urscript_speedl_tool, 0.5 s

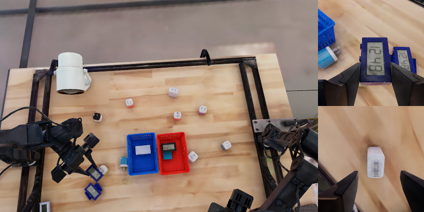R 221 850 -92, 0 100 2, 46 -2 89, 47. L -244 849 66, 57 65 -51, -66 -2 -75, 33. Camera 942, 0 94 33, 100 0 0

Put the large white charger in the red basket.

speedl(in_tool([-0.005, -0.001, 0.014, 0.01, -0.02, 0.02]), a=5) # right
rq_move(107) # right
speedl(in_tool([-0.003, 0.017, 0.007, -0.02, -0.01, 0.00]), a=5) # left
rq_move(255) # left
